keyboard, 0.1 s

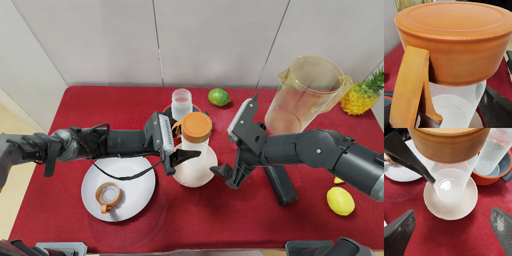R 89 487 230, -56 76 32, 50 0 87, 90. L 14 497 267, 93 32 19, 21 -4 -98, 63. Camera 702, 2 85 53, 100 -2 0

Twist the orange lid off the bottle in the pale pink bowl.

L> s1 x11
